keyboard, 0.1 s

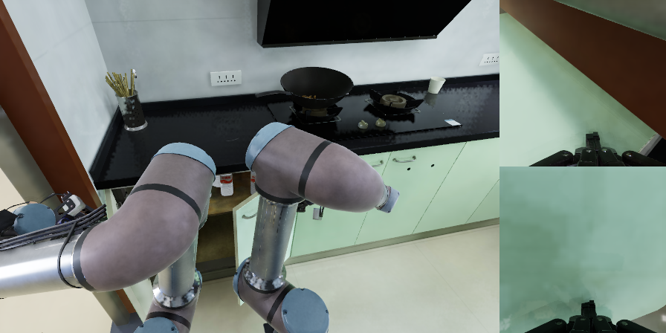R 120 768 721, -80 60 4, 60 80 4, 1. L -469 656 568, 41 59 70, -34 -61 72, 0. Camera 583, 0 61 79, 100 0 0

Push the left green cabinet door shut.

R> a4 f1 w2 i1 x1 L> d4 f1 w2 i1 e1
